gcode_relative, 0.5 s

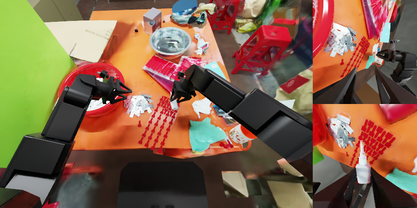R 533 -58 119, -19 44 -88, 3 -89 -45, 34. L 526 160 187, 23 -71 -66, 23 -62 75, 44. Base. Camera 217 26 642, 49 1 -87, 0 -100 -1

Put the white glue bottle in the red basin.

T1 G91 G1 X26.2 Y103.3 Z19.6 A7.9 B8.9 C-12.3 S0.0
T2 G91 G1 X-0.4 Y-57.1 Z-3.7 A-0.7 B-1.5 C-4.0 S44.5
M100 (base) 0.0 0.0 0.1
